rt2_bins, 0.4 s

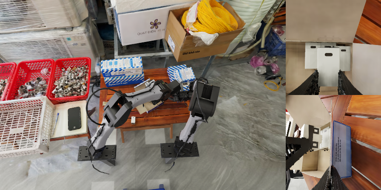R 312 -186 65, 22 85 -48, 34 -52 -78, 1. L 311 -109 79, 45 16 -88, 53 -84 12, 22. Camera -166 -27 983, 48 -1 -88, -3 -100 -1

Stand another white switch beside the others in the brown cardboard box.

0 128 128 128 128 128 128 255 127 128 128 129 127 128 213
